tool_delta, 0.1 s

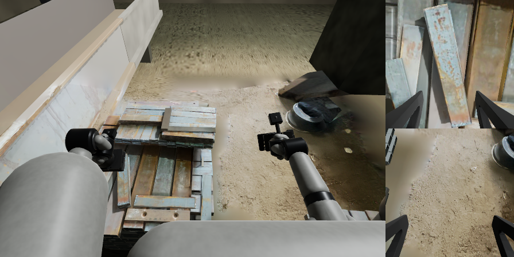R 337 611 533, 12 66 74, 98 -21 2, 89. L -281 594 381, -2 95 31, 100 0 6, 57. Base. Camera 717, 0 72 69, 100 0 0

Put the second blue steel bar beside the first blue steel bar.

R500500500 L489498530504494486501 B500500500
